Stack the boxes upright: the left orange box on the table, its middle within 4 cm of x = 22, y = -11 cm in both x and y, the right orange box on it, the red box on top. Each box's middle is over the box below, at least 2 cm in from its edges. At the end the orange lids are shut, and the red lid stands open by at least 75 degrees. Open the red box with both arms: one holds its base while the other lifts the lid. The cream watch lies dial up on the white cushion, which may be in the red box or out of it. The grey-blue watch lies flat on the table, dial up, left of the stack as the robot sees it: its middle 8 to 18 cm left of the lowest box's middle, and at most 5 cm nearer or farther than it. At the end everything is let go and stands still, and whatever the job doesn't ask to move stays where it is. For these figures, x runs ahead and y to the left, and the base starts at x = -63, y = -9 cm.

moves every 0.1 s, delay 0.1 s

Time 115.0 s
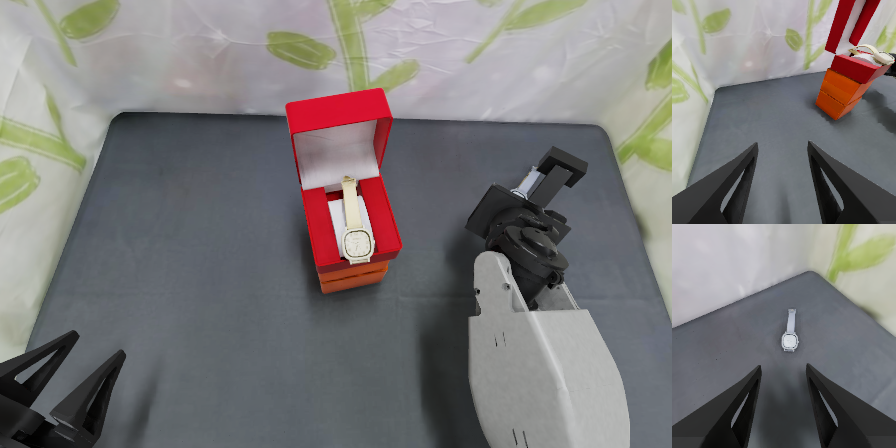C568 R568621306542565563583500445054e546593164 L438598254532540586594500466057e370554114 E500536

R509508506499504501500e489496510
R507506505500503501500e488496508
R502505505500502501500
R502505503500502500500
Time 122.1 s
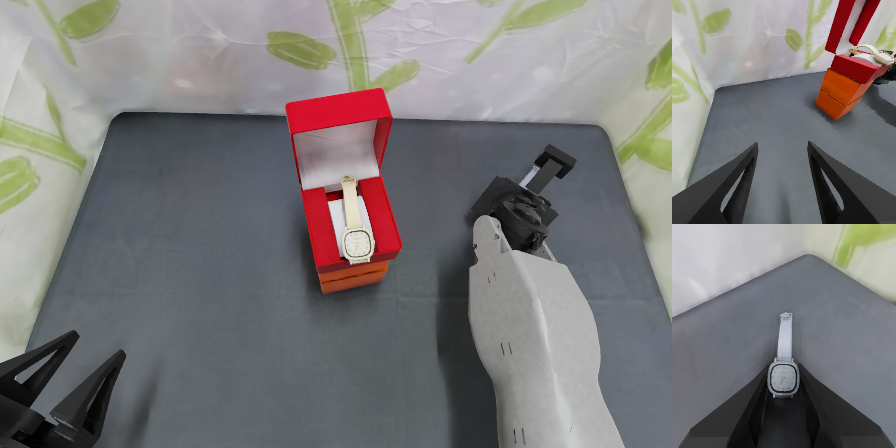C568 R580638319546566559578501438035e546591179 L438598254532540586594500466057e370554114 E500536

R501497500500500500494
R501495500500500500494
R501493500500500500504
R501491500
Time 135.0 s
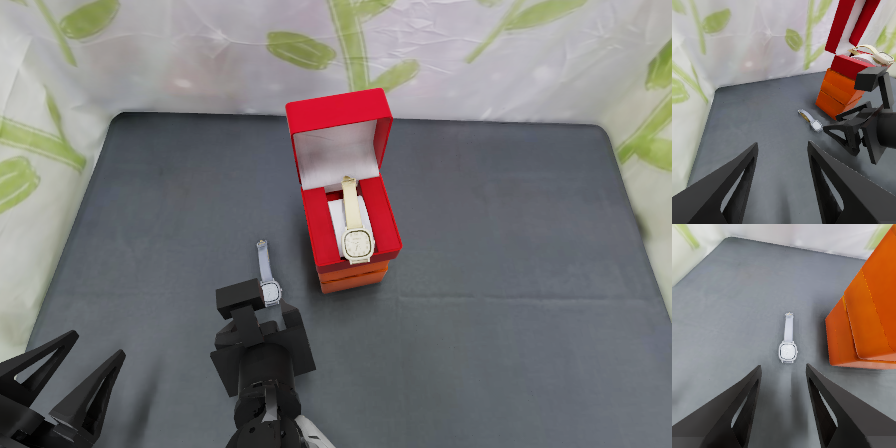C568 R476620267478568570595500530054e558594147 L438598255532540586594500465057e370554114 E500536

R503474497
R503489498e511498505 Le500498500
R504482498
R502484499
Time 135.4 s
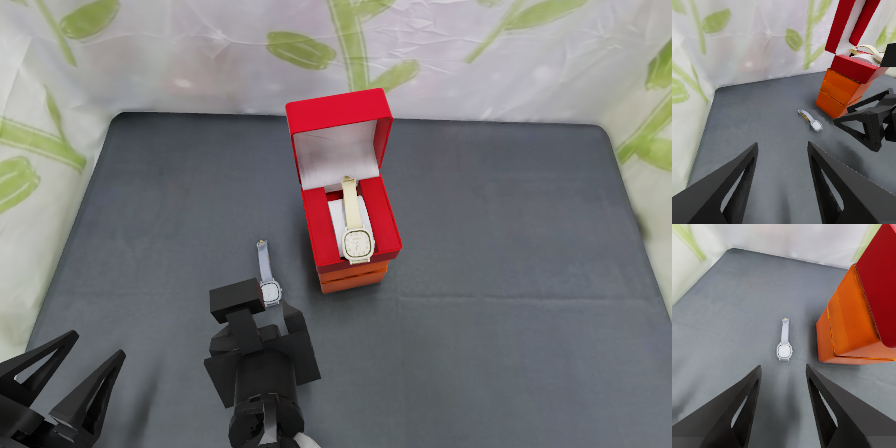C568 R477613265478568570596500529054e560594147 L438598254532540586594500465057e370554114 E500536

R502488501
R501493501
R501495501
R501495500
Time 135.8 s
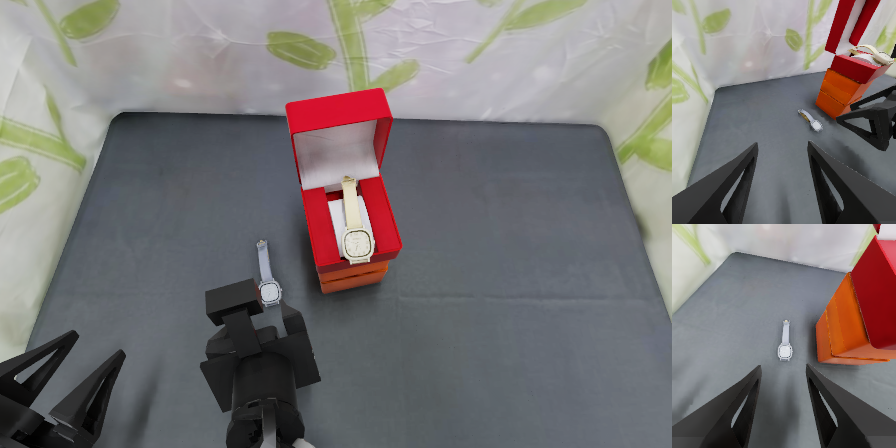C568 R477610265478567571596501530054e561594147 L438598254532540586594500465057e370554114 E500536

R502495501
R501495501
R500496500
R500497500
R500498500
R500498500
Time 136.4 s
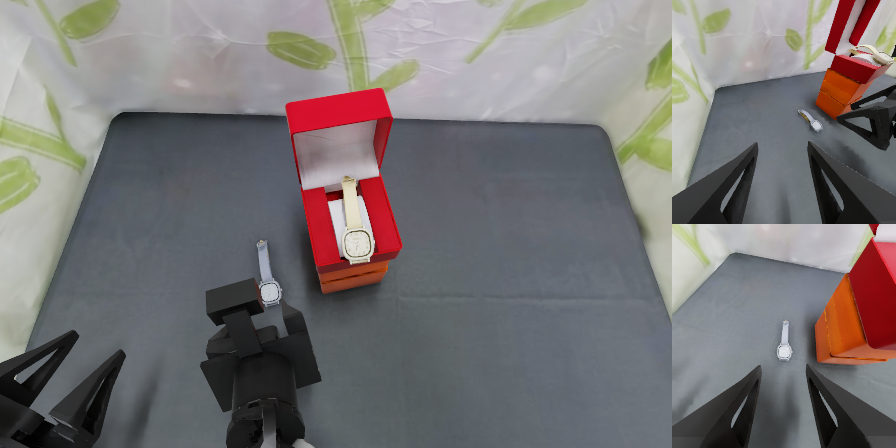C568 R477610265478567571596500529054e561594147 L438598254532540586594500465057e370554114 E500536

hold
hold
hold
R500498500
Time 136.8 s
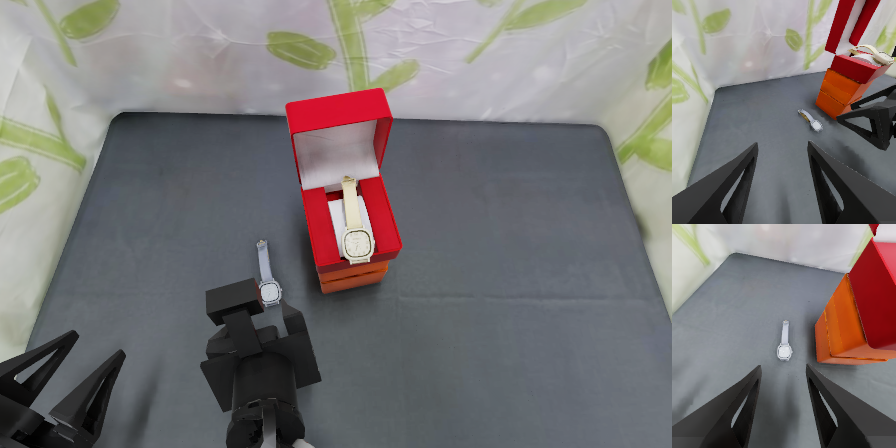C568 R477610265478567571596500529054e561594147 L438598254532540586594500465057e370554114 E500536

hold
hold
hold
hold
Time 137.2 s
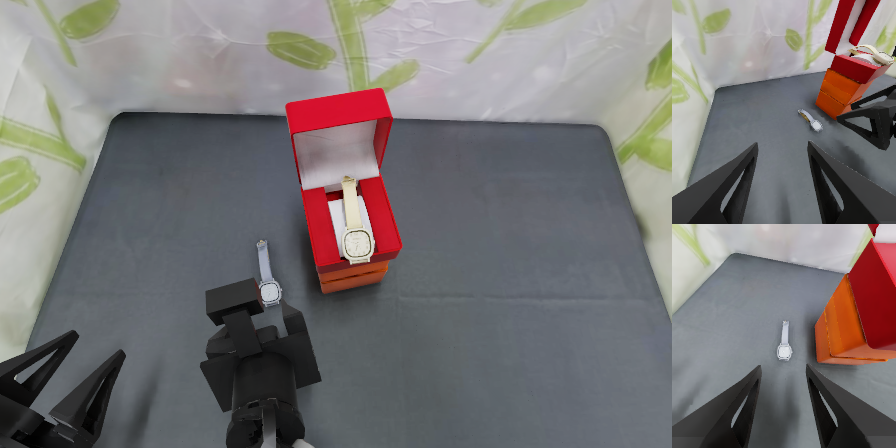C568 R477610265478567571596500529054e561594147 L438598254532540586594500465057e370554114 E500536

hold
hold
hold
hold
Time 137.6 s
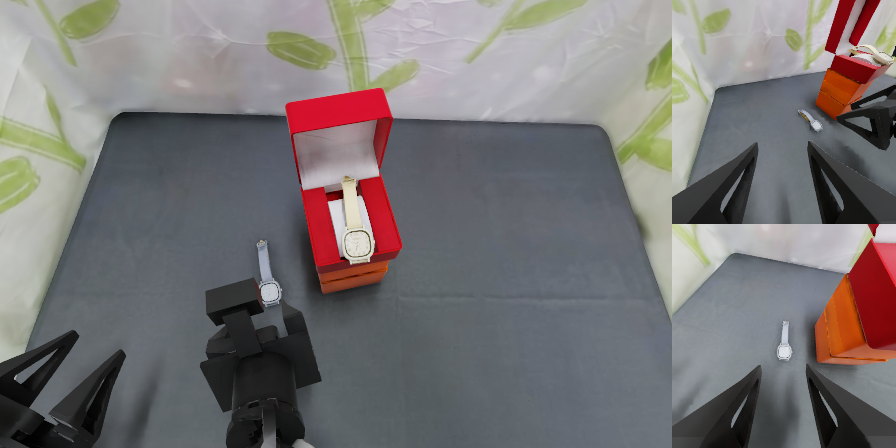C568 R477610265478567571596500529054e561594147 L438598254532540586594500465057e370554114 E500536

hold
hold
hold
hold
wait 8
done
